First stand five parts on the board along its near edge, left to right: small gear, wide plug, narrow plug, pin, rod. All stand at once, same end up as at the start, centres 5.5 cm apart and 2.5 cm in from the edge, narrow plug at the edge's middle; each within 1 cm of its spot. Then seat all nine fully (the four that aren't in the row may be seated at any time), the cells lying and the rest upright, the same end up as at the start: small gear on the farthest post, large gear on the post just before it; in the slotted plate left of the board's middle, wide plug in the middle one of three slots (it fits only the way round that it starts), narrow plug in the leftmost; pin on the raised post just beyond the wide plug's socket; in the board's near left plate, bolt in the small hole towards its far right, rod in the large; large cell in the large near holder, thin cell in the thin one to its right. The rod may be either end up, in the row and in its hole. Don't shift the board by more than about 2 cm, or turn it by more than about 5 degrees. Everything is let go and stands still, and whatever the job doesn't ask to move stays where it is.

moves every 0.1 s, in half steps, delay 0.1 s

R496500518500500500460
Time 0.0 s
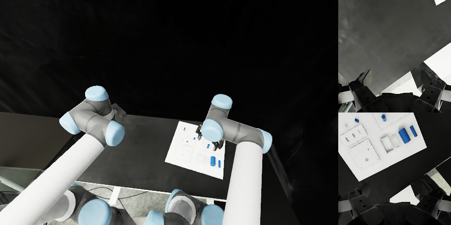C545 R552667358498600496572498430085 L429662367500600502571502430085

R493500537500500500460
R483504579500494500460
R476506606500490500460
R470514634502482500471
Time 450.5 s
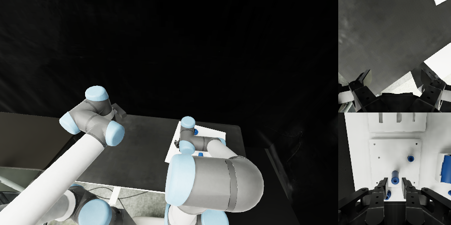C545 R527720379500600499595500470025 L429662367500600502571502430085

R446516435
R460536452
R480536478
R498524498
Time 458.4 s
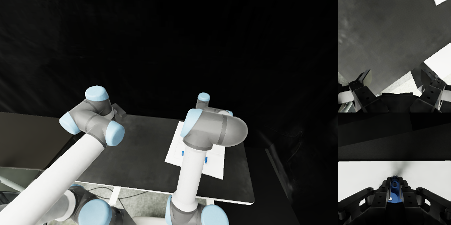C545 R560726440500600500595500470014 L429662367500600502571502430085

R500506500
R500506500
R500506500
R500504500
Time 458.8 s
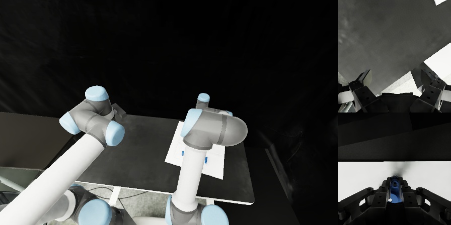C545 R560728440500600500595500470014 L429662367500600502571502430085

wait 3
R500508500
R500514500
R500512500
R500506500
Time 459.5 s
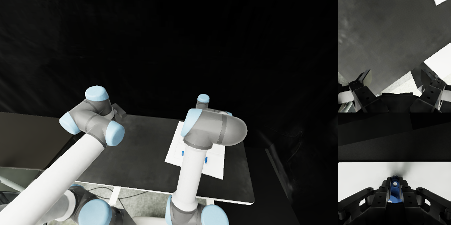C545 R560729440500600500595500470014 L429662367500600502571502430085

hold
hold
R498502498498500500514
R498502498498500500512
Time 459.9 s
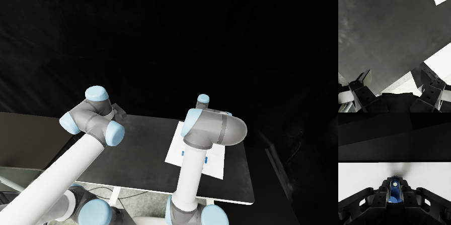C545 R560729441500600500595500470014 L429662367500600502571502430085

R498480496500500500512
R501458494
R498440450
R498436405
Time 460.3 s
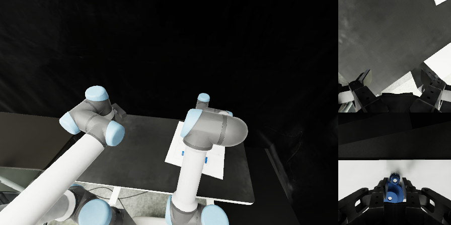C545 R559726439500600499595500470026 L429662367500600502571502430085

R498450363
R499466351
R498486343
R498488341
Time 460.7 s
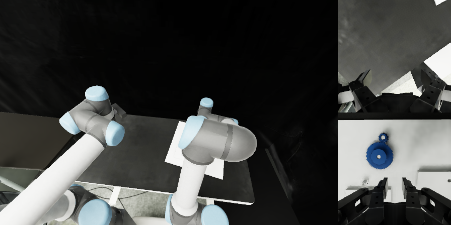C545 R559719415500600499595500470026 L429662367500600502571502430085

R498492341
R500490341
R500492343
R500494343
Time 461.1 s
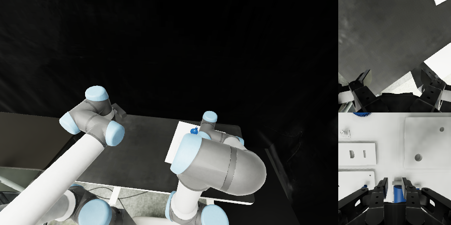C545 R558719385500600499595500470026 L429662367500600502571502430085

R499506357
R499518371
R499530420
R500536456
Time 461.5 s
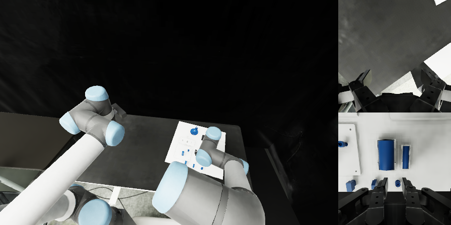C545 R558721360500600499595500470026 L429662367500600502571502430085

R501522490
R502508496
R502496502
R502496502
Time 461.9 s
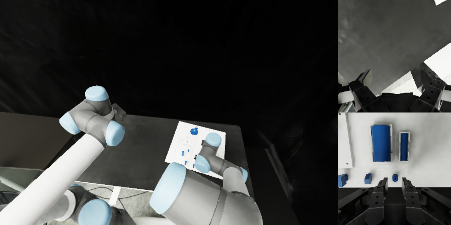C545 R558725357500600500595500470026 L429662367500600502571502430085

R502496502
R502496502
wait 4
R500516500
R500534500
R500540500
R500534498
R498520498
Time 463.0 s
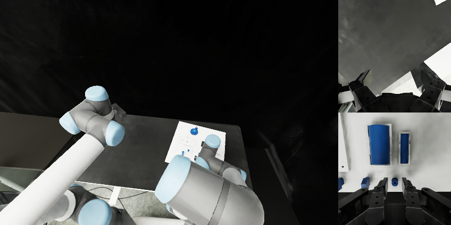C545 R558729357501600500595499470026 L429662367500600502571502430085

R498512496
R498504498
R498502498
R498502498
R498502498
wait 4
R498502498498500500475
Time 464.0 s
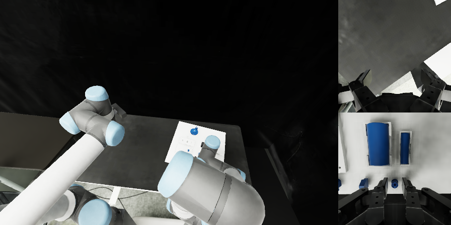C545 R558731357500600500595500470026 L429662367500600502571502430085

R498500498498500500475
R500500498500500500476
R500498500500500500490
R500480502500500500489
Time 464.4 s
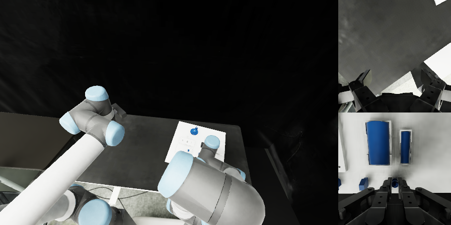C545 R558731357501600499595499470011 L429662367500600502571502430085

R500460502500500500489
R502446502
R502444502
R502462502
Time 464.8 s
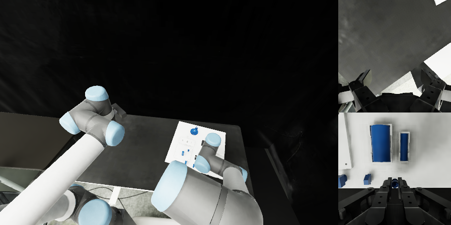C545 R558725357500600499595499470011 L429662367500600502571502430085

R502482502
hold
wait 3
R497486516
R491476531
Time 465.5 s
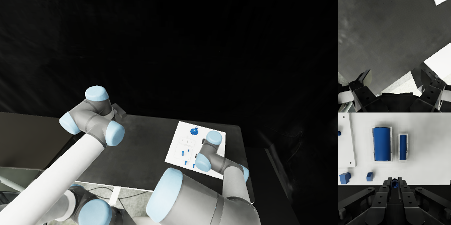C545 R558721357501600499595499470011 L429662367500600502571502430085

R477476576
R466486609
R457496641
R457498645
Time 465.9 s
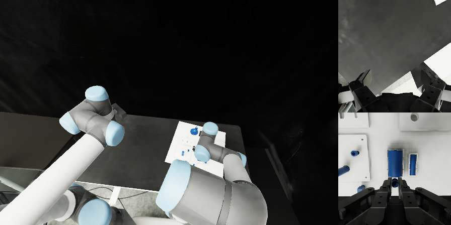C545 R554718371501600500595499470011 L429662367500600502571502430085

R455502649
R455502649
R455506647
R455510647
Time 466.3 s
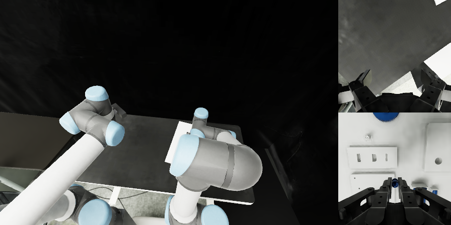C545 R546718398501600500595499470011 L429662367500600502571502430085

R461528619
R470546594
R484548547
R492540521
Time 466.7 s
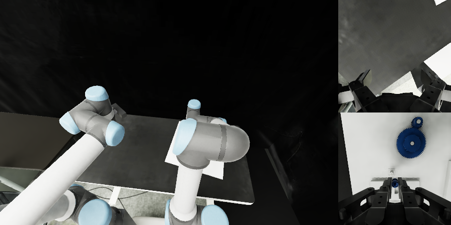C545 R540723419501600500595499470011 L429662367500600502571502430085

R496522500
R496514498
R496504498
R498504498
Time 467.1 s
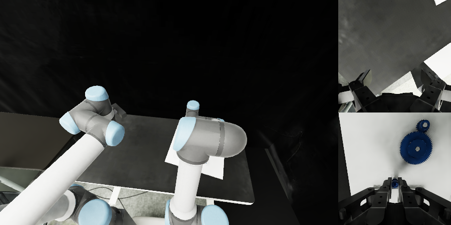C545 R540726420501600500595499470011 L429662367500600502571502430085

R498504498
R498504500
R498504500
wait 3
R498502498
hold
R498506498
R500508500
R500508498
R500504498
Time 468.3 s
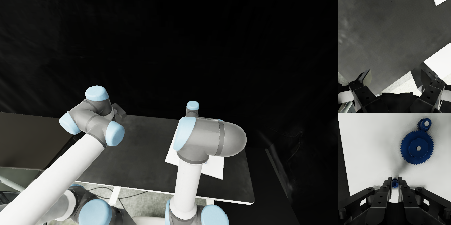C545 R540727420501600500595499470011 L429662367500600502571502430085

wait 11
R500504498
R500506498
R500506498
R500506498
R500506498
R500506498
R500506498
R500506498
R500506498
R500506498
R500506498
R500506498
R500506498
R500506498
R500506498
R500500498
R500492498
R500492498
R500492500
